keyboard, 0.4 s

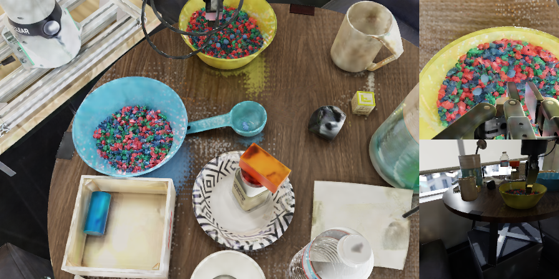R 5 504 501, -1 100 0, -2 0 100, 15. Camera 567, 0 89 45, 100 0 0

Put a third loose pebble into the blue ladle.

> a5 s4 q1
